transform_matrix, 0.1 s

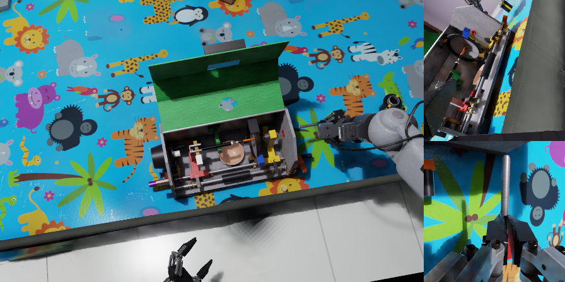R 574 -317 352, 48 23 -84, 87 1 50, 8. L 284 74 303, 65 -75 -11, -51 -33 -79, 100. Camera 105 84 1605, 35 -6 -93, -17 -99 0
right matrix: -0.121 0.866 0.485 0.574 0.973 0.007 0.230 -0.317 0.196 0.500 -0.844 0.352; gripper: 0.008
left matrix: -0.560 -0.513 0.650 0.284 -0.571 -0.330 -0.752 0.074 0.600 -0.792 -0.108 0.303; gripper: 0.100

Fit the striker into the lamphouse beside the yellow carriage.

right matrix: -0.147 0.866 0.479 0.567 0.968 0.026 0.249 -0.312 0.203 0.500 -0.842 0.355; gripper: 0.000
left matrix: -0.560 -0.513 0.651 0.285 -0.571 -0.330 -0.751 0.074 0.600 -0.792 -0.109 0.303
